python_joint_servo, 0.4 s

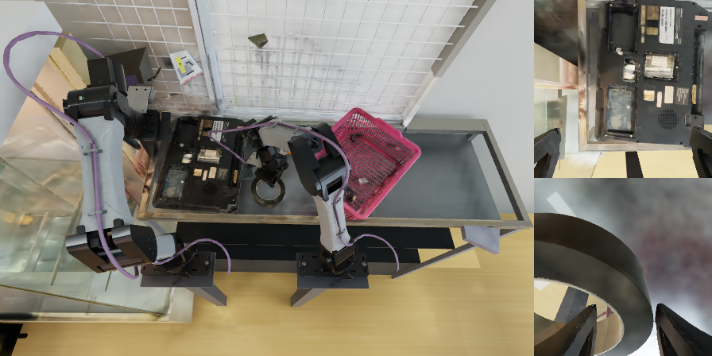R joints 34 118 80 -62 5 -25, 280 -59 24, -10 -18 -98, 86 -50 0, 39. L joints 12 74 91 -80 6 11, 273 269 301, 46 -2 -89, -1 -100 1, 90. Camera -175 -19 896, 47 -1 -88, 1 -100 2
right.servo_j([0.593, 2.062, 1.389, -1.084, 0.089, -0.444])
right.gripper.move(0.039)
left.servo_j([0.209, 1.297, 1.582, -1.391, 0.113, 0.192])
left.gripper.move(0.090)

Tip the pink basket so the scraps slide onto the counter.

right.servo_j([0.593, 1.970, 1.464, -1.219, 0.089, -0.403])
right.gripper.move(0.040)
